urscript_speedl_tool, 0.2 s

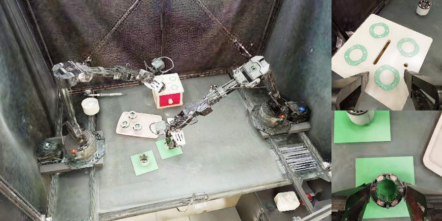R 15 1007 676, -39 91 -11, -29 -1 96, 45. L -25 908 971, 52 72 46, 67 0 -75, 52. Camera 1040, 0 75 66, 100 0 0

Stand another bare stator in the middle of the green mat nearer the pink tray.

speedl(in_tool([0.001, -0.001, 0.001, 0.00, 0.00, 0.00]), a=5) # right
rq_move(104) # right
speedl(in_tool([0.000, 0.000, 0.000, 0.00, 0.00, 0.00]), a=5) # left
rq_move(0) # left
